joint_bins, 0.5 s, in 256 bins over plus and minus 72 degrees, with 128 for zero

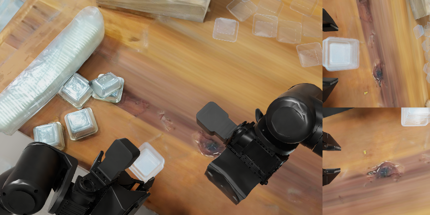R joints -91 -54 98 -109 -136 80 -46, 342 -213 116, 0 0 -100, 74 -68 0, 29. L joints -26 38 -44 -133 99 65 61, 346 9 95, 50 -45 -74, -67 -74 0, 79. Camera 135 -57 1094, 33 2 -94, 5 -100 0

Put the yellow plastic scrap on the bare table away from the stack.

128 128 128 128 128 128 128 73 127 143 138 112 156 124 142 195
